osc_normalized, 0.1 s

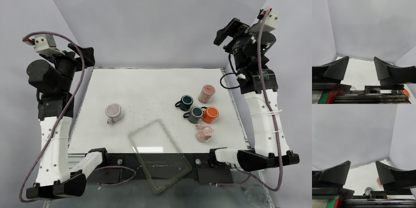R 402 -287 529, 99 -13 7, -10 -95 -29, 84. L 342 311 507, 98 -2 18, -7 -96 28, 84. Camera -112 12 858, 51 0 -86, 0 -100 0

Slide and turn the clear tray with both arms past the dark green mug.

[-0.048, 0.024, -0.044, -0.020, 0.055, 0.031, -1.00, -0.004, -0.011, -0.015, 0.033, 0.032, -0.035, -1.00]
